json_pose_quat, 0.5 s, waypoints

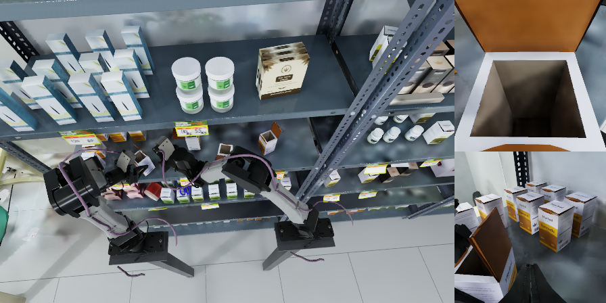R 338 243 135, 61 79 -11, 79 -62 -5, 0. L 318 323 68, 65 -62 -44, -69 -73 0, 56. Camera -190 -27 974, 51 -2 -86, -7 -100 -2
{"right": {"position": [0.338, 0.243, 0.135], "rotation": [0.309, -0.679, -0.310, -0.590], "gripper": 0.000}, "left": {"position": [0.318, 0.323, 0.068], "rotation": [0.198, 0.787, -0.313, 0.493], "gripper": 0.056}}

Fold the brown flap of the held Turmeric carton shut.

{"right": {"position": [0.339, 0.254, 0.134], "rotation": [0.315, -0.673, -0.321, -0.587]}, "left": {"rotation": [0.198, 0.787, -0.314, 0.493], "gripper": 0.050}}
